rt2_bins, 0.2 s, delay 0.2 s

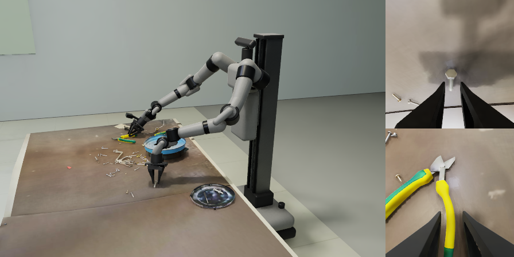R 569 -426 14, 72 -2 -69, -3 -100 0, 30. L 569 231 10, 13 27 -96, -92 40 -2, 22. Camera 923 1697 825, -33 -88 -34, -94 35 0

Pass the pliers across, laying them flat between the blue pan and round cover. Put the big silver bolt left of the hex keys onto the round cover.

0 128 128 127 128 128 128 178 128 128 127 128 128 128 196
